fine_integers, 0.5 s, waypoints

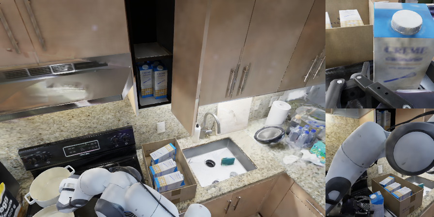R 385 298 143, -13 -94 -33, -99 13 2, 86. Camera -253 157 1198, 81 -15 -57, -18 -98 -1
38482,29797,14307,13469,-15060,9360,8579

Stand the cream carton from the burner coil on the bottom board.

37832,27467,13635,13414,-15388,9380,8580
